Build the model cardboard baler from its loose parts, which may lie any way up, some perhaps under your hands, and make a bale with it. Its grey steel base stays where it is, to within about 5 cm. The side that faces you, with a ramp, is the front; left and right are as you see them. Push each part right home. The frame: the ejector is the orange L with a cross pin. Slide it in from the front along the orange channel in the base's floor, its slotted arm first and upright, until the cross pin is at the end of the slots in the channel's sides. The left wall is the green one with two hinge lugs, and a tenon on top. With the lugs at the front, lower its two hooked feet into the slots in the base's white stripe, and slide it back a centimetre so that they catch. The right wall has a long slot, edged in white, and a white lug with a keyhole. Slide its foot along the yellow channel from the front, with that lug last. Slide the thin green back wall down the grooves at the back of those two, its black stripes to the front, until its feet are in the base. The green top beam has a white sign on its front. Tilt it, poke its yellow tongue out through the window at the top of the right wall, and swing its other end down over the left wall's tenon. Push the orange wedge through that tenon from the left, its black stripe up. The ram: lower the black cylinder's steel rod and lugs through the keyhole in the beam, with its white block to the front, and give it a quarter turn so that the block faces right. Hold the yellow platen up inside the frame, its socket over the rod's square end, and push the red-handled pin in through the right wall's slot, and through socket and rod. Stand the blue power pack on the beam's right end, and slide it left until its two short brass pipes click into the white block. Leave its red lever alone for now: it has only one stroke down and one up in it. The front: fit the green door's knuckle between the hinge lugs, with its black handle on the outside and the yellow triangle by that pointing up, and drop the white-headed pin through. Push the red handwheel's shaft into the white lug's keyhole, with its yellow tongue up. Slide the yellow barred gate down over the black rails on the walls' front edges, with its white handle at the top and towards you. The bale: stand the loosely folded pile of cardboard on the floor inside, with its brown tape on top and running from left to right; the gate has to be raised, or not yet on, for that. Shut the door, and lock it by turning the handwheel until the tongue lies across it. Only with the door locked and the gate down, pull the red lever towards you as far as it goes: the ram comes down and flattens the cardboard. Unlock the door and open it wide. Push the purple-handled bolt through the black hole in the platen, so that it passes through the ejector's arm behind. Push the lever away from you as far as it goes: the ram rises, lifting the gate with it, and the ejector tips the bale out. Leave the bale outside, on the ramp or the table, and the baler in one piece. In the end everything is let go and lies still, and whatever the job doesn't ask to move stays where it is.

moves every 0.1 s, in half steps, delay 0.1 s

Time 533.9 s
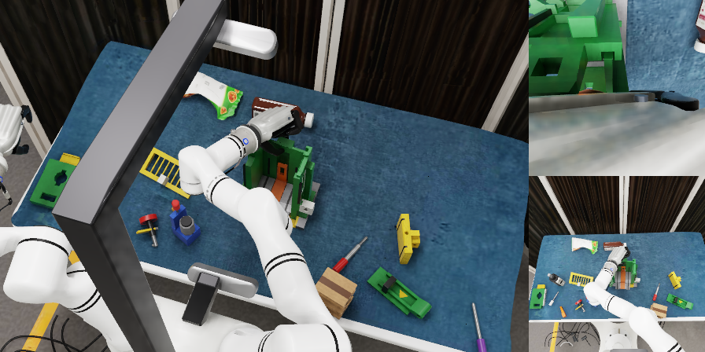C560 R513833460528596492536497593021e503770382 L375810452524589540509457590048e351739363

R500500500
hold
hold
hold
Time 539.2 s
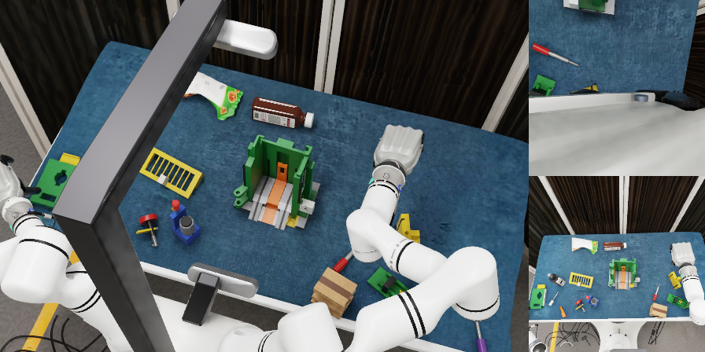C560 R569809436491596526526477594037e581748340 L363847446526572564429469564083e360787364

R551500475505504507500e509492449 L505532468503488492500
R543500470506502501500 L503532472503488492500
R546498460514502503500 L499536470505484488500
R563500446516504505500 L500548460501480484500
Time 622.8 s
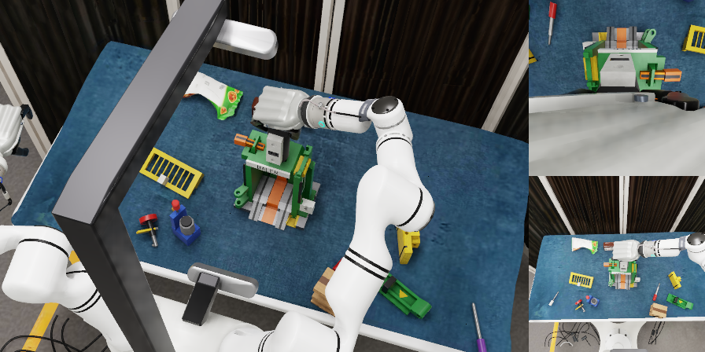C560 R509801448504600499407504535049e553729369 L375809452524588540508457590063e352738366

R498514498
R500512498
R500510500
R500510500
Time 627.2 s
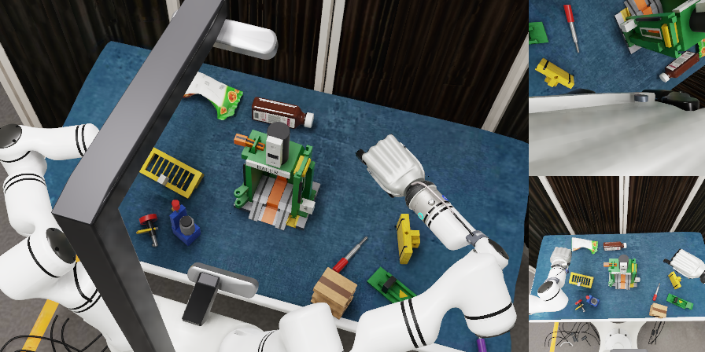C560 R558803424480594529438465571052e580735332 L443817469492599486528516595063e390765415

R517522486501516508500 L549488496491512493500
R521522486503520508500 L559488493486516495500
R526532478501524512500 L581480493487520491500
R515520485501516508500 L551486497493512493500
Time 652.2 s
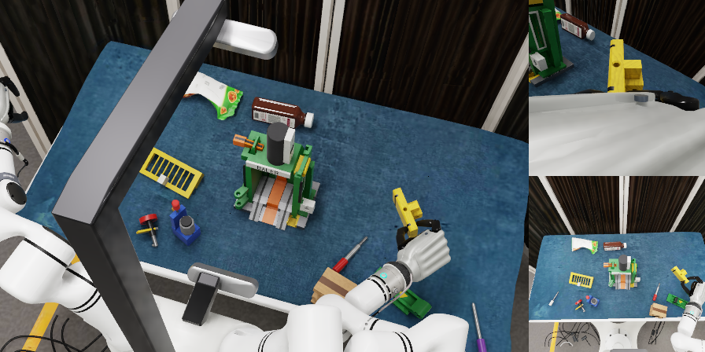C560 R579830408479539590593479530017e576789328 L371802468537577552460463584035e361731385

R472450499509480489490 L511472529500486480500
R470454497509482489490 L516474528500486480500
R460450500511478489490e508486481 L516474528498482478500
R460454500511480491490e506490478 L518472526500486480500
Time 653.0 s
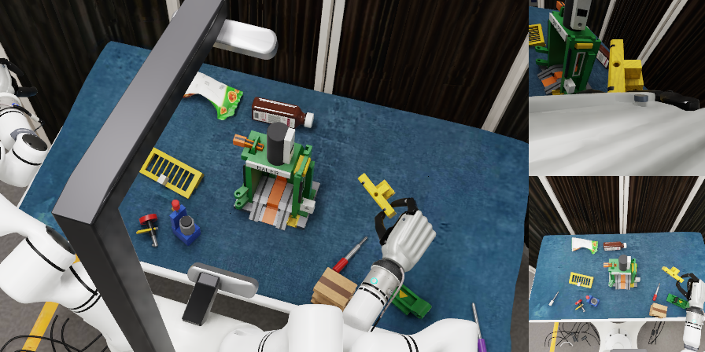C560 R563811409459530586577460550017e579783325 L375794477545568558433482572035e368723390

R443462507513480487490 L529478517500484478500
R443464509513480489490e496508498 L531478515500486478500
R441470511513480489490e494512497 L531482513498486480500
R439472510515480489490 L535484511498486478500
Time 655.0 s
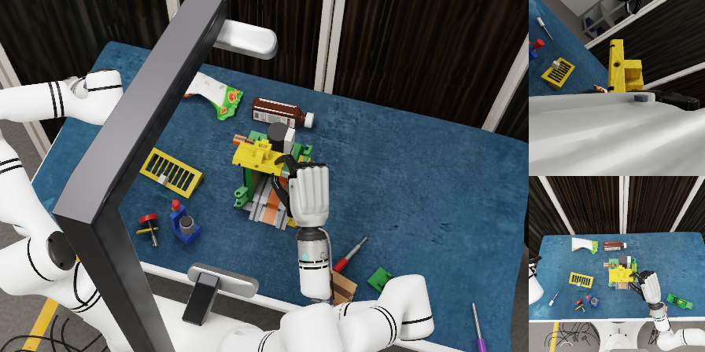C560 R507796424425519563519415548017e566794348 L419790473549538578418551527035e387723407

R486504505505494494490 L563502470496488480500
R490504503505494494490 L563502466494486479500
R490504503504494496490 L568502462492488479500
R492504501 L568502460494488479500
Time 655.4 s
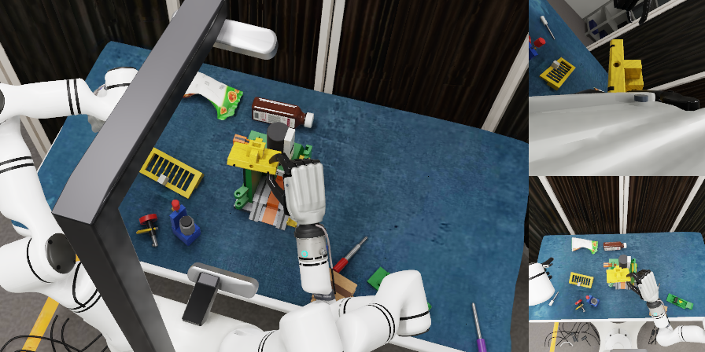C560 R504797425423520561514412546017e565794350 L431790467546534582425564516035e394725410

R494502499 L564502458494488479500
L564502458492490481500
L543500474495494488500
L541500470495494488500
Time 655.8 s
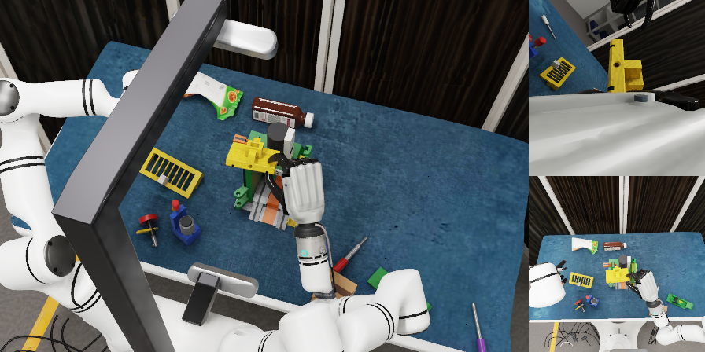C560 R504798425423520560513412546017e565794351 L443791459544531584433574507035e400726413

L550500460494490483500
L565500452492490481500
L543498468495494488500
L539498465495494488500
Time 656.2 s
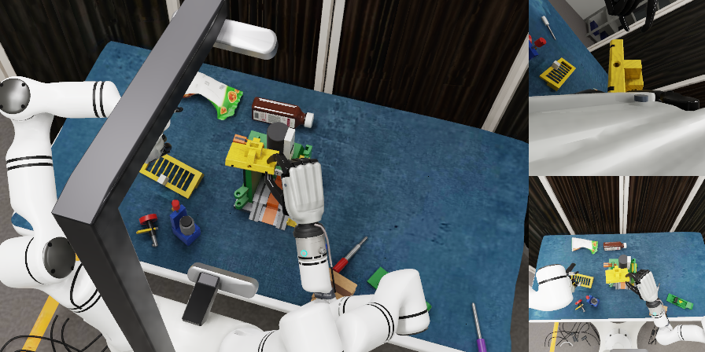C560 R504798425423520560513412546017e564794351 L453791452541530586442581499035e405726414

L546498458494490483500
L561500447490492481500
L542498464493496487500
L540498463493496485500
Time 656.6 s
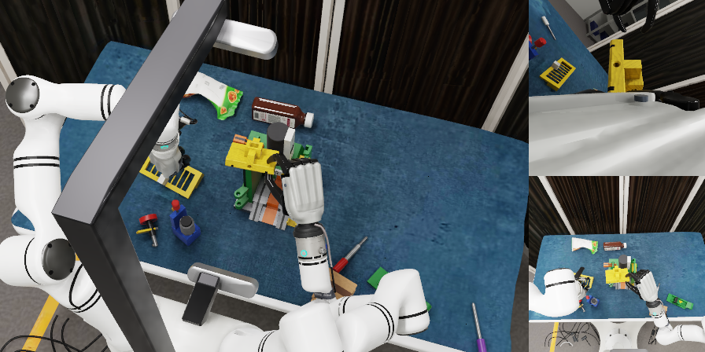C560 R504798425423520560513412546017e564794351 L461791444538530588451587491035e409726414

L544496454492492483500
L558496441490492481500
L538496461493496487500
L536496459491498485500
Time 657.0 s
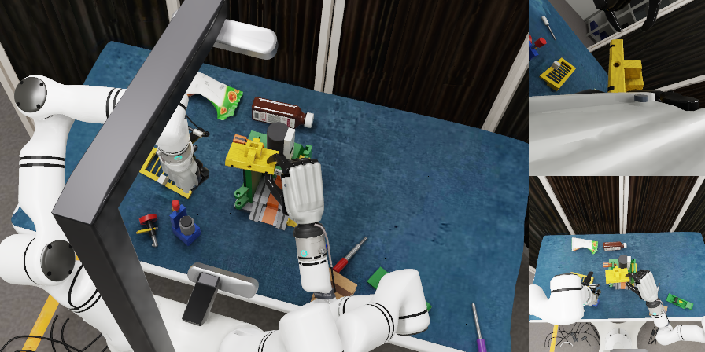C560 R504798425423520560513412546017e564794351 L469791435535531588462591483035e413727415

L539496449488494483500
L548496438484494480500
L541494444484496480500
L533494451484498482500
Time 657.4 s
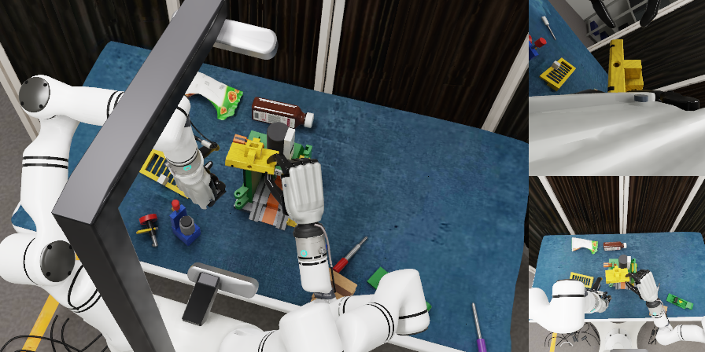C560 R504798425422520560513412546017e564794351 L477790426535535587474593473035e414727415

L524496460485498487500
L519496470487498489500
L512498483493498493500
L509498485489500493500
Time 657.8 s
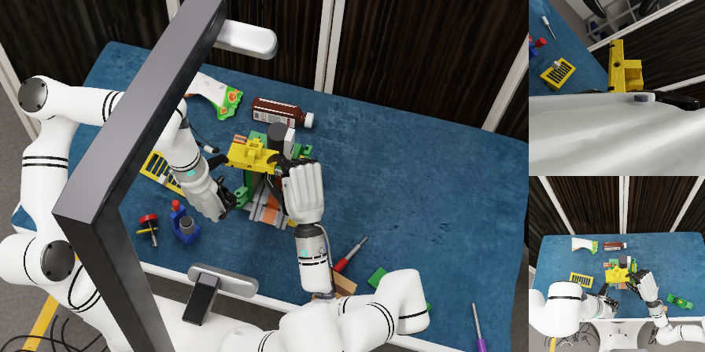C560 R504798425422520560513412546017e564794351 L481790419537540584482592464035e414728415

L510500483485502491500
L507498487487500493500
L506502499492498497500
L507504507
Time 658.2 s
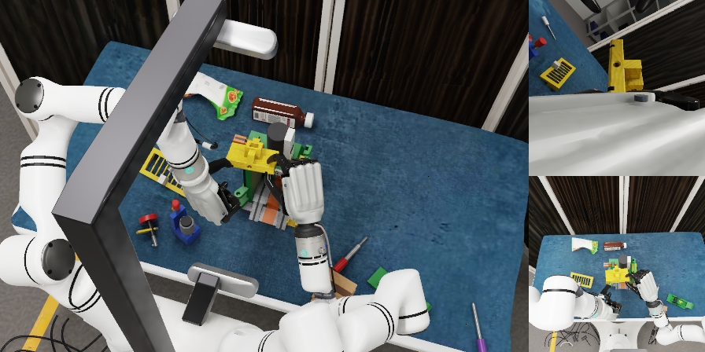C560 R504798425422520560513412546017e564794351 L483790416539545580486589457035e412730416

L507508513498500498500
L505508512
L503506510
L502502504
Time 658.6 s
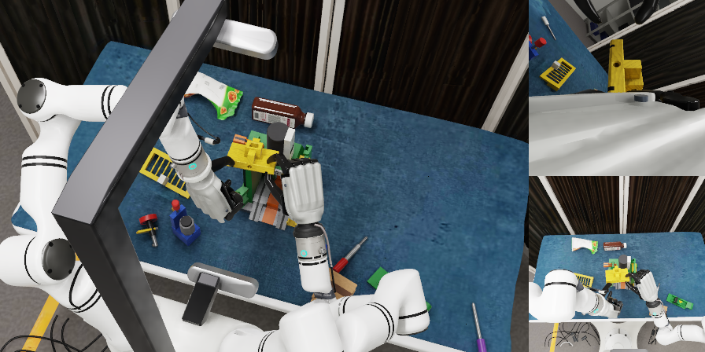C560 R504798425422520560513412546017e564794351 L484791418540546580487589456035e412732417

L500502502
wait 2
L505506512498500500500
L508512525498502502500
L507514531
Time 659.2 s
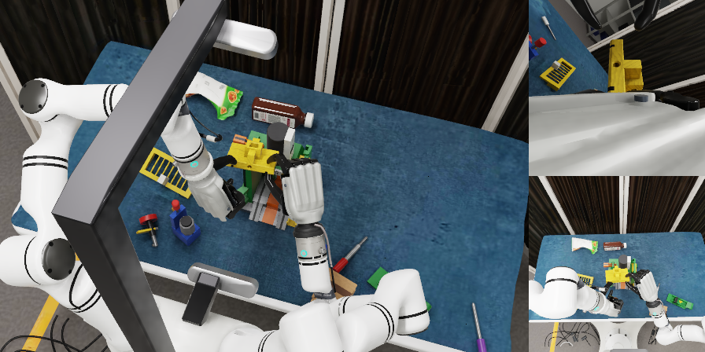C560 R504798425422520560513412546017e564794351 L486792420540546579487588455035e413733417

L506514525
L506510519
L505508512
L505508512
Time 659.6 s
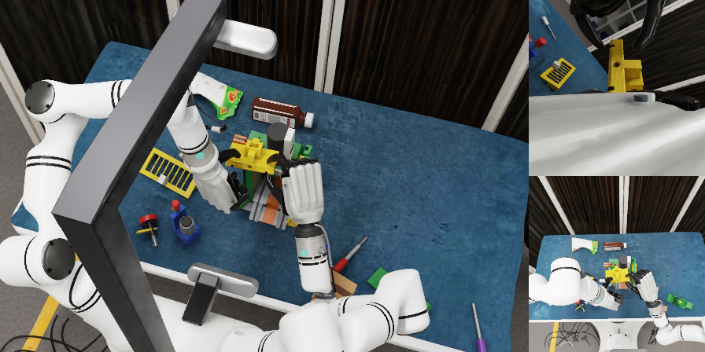C560 R504798425422520560513412546017e564794351 L487794424540547579486588455035e414735418

L505508512
L503504508
L503504506
L505504509
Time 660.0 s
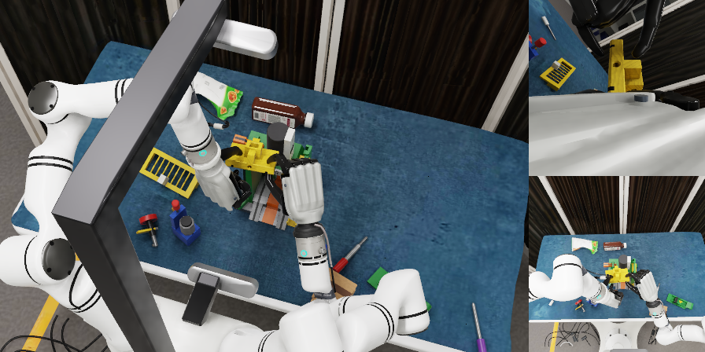C560 R504798425422520560513412546017e564794351 L488795426540547579486588455035e415736418

L503504506
L502502502500502500467
L500500500500502500467
L500498502500500500487
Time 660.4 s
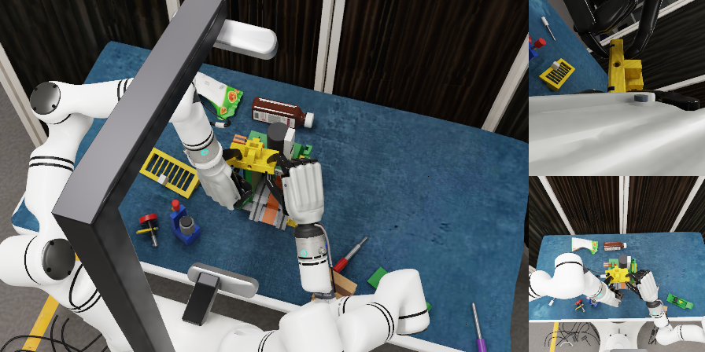C560 R504797425422519560513412545018e564794351 L489796427540547579486588455017e416737418

L500498502500500500487
L500498502500500500487
hold
hold
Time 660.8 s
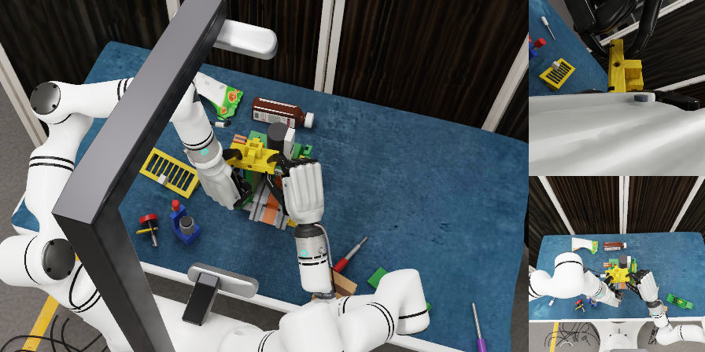C560 R504797425422519560513412545017e564794351 L489796427541547578486588454017e415736418

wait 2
R500500500500500500518 L494506479510500499490
R500500500500500500518 L488514459520502498490
R511498495500502500514 L487532443524510500490
R519492490 L488550437524512502490
R525486488 L484562430522514506490
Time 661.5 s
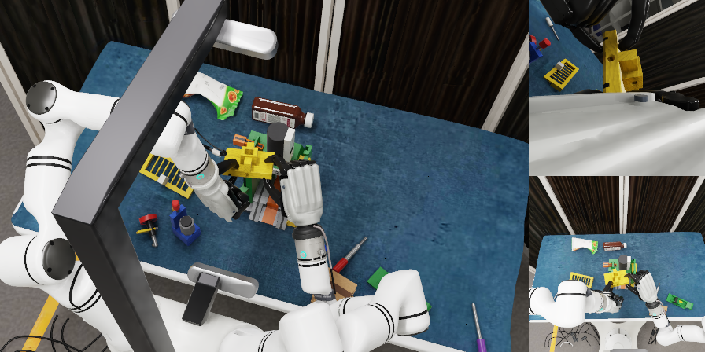C560 R503799424422522559511413547025e565794350 L487799422540533585489594469018e415736418

R534478483506502503500 L483576442515516509490
R542476478506502505500 L483586462513516511484
R547468474508504505500 L477594470511512513483
R534460479511504507500 L468578473503508516483
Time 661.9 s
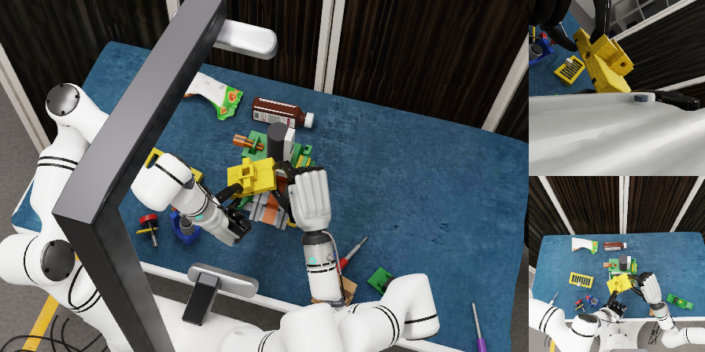C560 R507801422423525558509414550026e568792347 L489809416548519586488598485022e421739418

R546458480506506505516 L469578483501508514480
R553492487486508497516 L503564506508508499482
R570494486483514492510 L502578504506508501483
R547496488488510495500 L500556500502506500483
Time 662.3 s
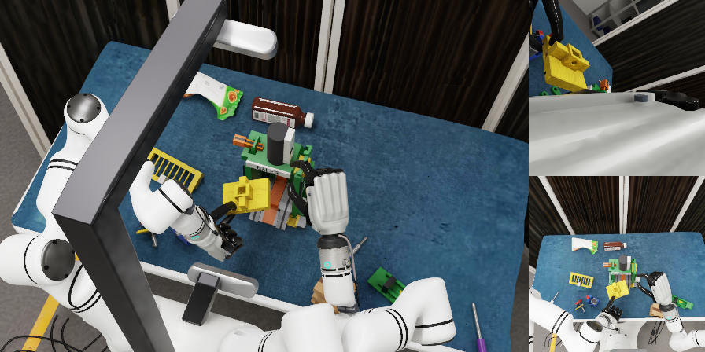C560 R517796418425525562513415550037e574786343 L486824414551519584482598489021e425748419

R551500495488508495500 L506554503502502496490
R564504498484510495500 L511564507505500492490
R580504499481514492500 L510576505505502490490
R554502499486510495500 L506554501503502494490
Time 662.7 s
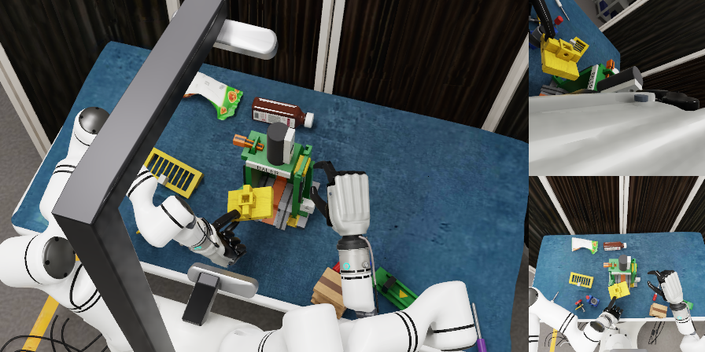C560 R528796417431535563513420558038e579777338 L488836416553514584485599493021e425759419

R554504499489510493500 L506544501503498492490
R562508498485512491500 L514542503505496486490
R579508497481514488500 L514550503505496486490
R553504497489508493500 L508536499503498492490
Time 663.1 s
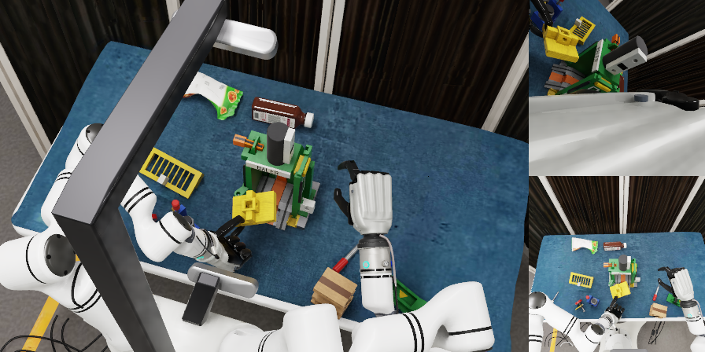C560 R540798417438545564514426566038e583767334 L490845417552506585493600497021e423770418

R553504497489510491500 L507522507503498494490
R563510496485512491500 L511516515503498492490
R577508495483516488500 L512516519505496492490
R553506495489510491500 L507514511503498494490
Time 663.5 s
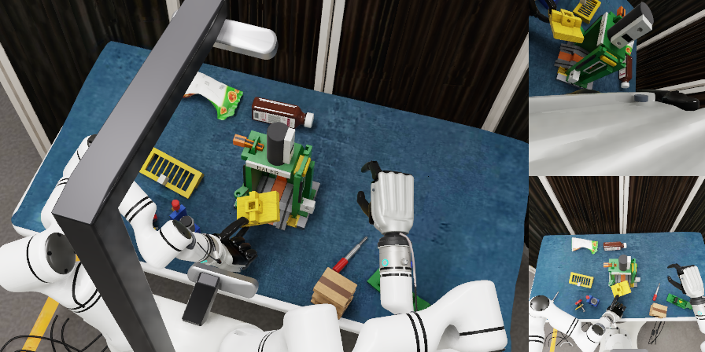C560 R552800417446556564514432572038e584758331 L492849420551501586498600500021e422776416

R551504495491510491500 L505508507
R563510492487512489500 L505504511
R577510491485516487500 L506500517
R553506493491512491500 L505498512
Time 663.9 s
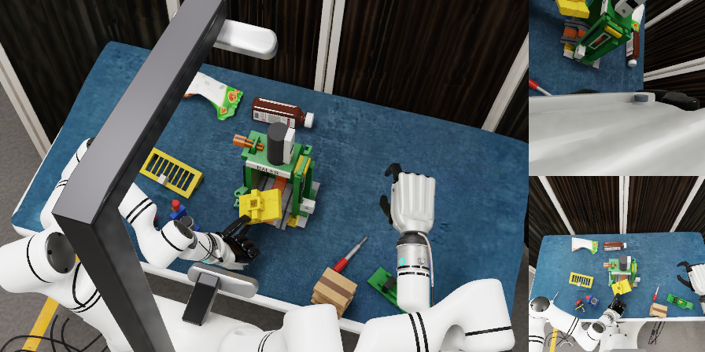C560 R564802416456565562516438577038e584750329 L493851422551500586500600500021e421777416

R551506493491510491500 L504498504
R561510490487512489500
R573508489485516487500
R551502495491512491500
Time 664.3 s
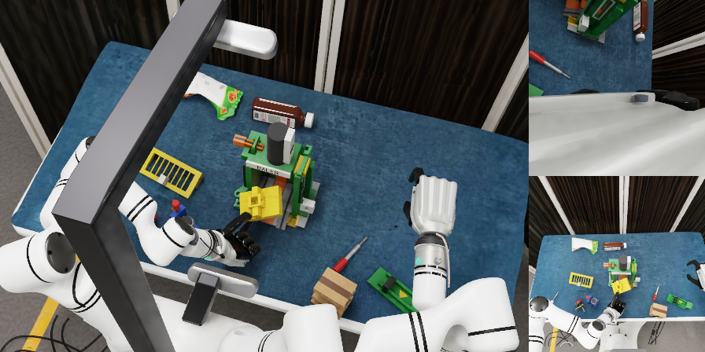C560 R576805414466573559519443580038e583745327 L494851424550500586500600500021e421777416

R541502494493510491500
R537504491493510491500
R537502491493510493500
R529500495494506495500
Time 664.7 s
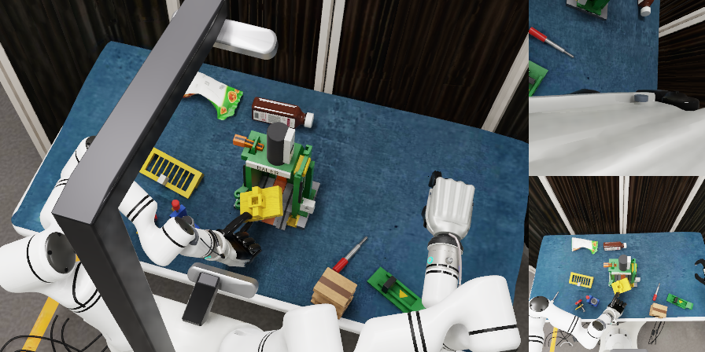C560 R585806412475578557522448582038e582741327 L494851423550500586500600500021e421776416

R522500496496504496500
R518500498496504496500
R514498497498504496500
R512496497496506496500
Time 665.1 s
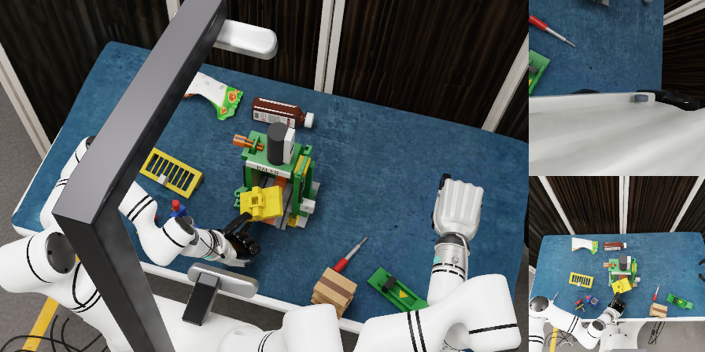C560 R589807411479581555524450583038e582739326 L494851423550500586500600500021e421776416

R512498495494508495500
R512496495494508495500
R508496497496506498500
R504496500
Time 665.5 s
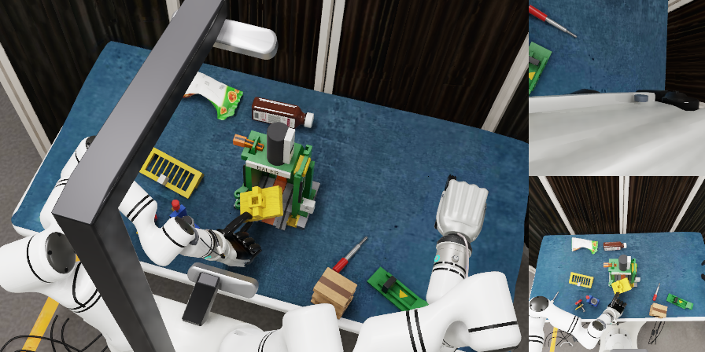C560 R592807410485584552527453584038e581737327 L494851423550500586500600500021e421776416

R500496502
R500494502
R500494502
R498494502
R498496502
R498496502
R500496502
R500494502
R500494502
R498496502
R498496502
R500494502
R500494502
R500496502
R498496502
R498496502
R500496502
R500496502
R498496502
R498496502
R498496502
R498496502
R498496502
R498496502
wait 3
R492490499506492501516 L500498498499506508490
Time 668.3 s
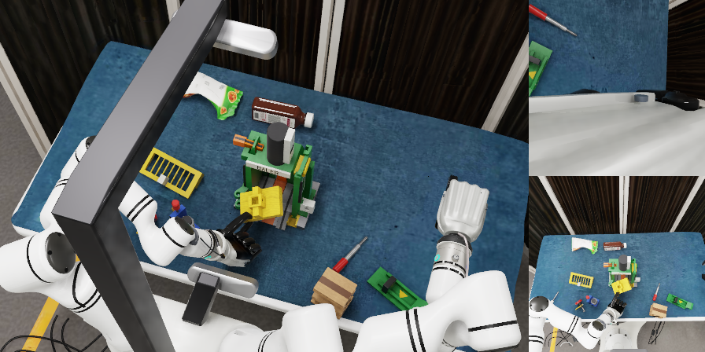C560 R592807410485584552527453584038e581737326 L494851423551500586500600500021e421776416

R484482499512484503516 L502496496500512518490
R471474491518476502510 L509484491498518524490
R457470486520472502500 L513474487498522526490
R445470483522470504500 L520460480494524524490
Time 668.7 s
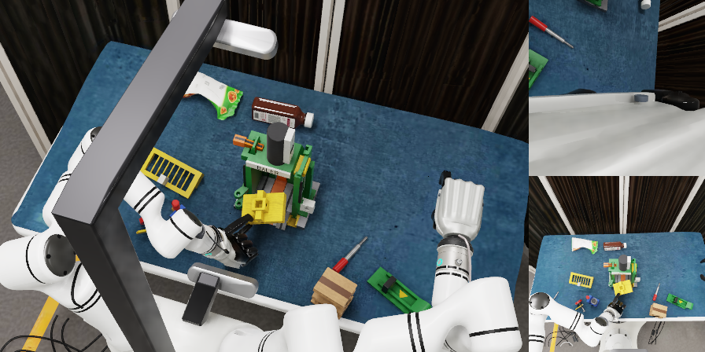C560 R586802410476578558517445582050e582738324 L495849421560508580486599500021e425769417

R443470483522470502500 L522452474492526521490
R465486487514482501500 L517466486495514510490
R463490489514482501500 L517462486492516503490
R447486485520474502500 L519454474486528505490
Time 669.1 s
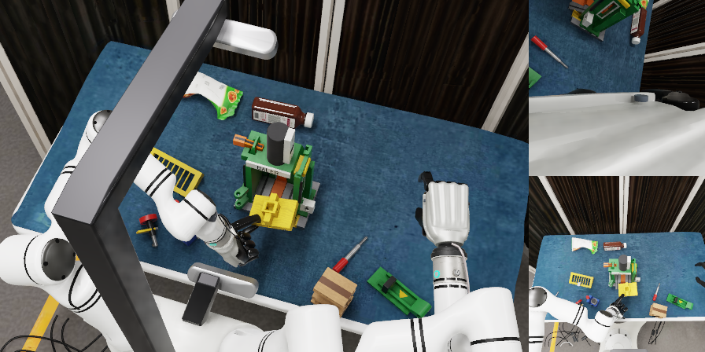C560 R576796408464569562504434575050e583743323 L498842416570520568474597498021e430757418

R433488484524468500500 L526438476484532499490
R433496484524468500500 L524440480484530495490
R429508487522468502500 L517446488485526491490
R429516489520470502500 L513452491485526489490
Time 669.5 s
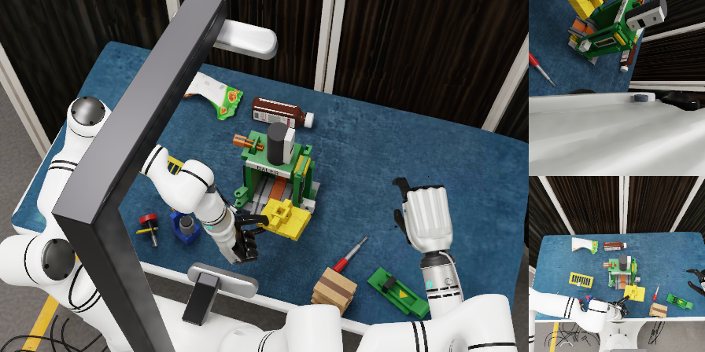C560 R563794405450559563489423563050e584752324 L503831410585525546474596495021e424749420

R450514493514480501500 L506470499489514491490
R450518497512480501500 L504480502493508491490
R442524497514476501500 L504480498493516491490
R440526496514476501500 L504482500493512491490
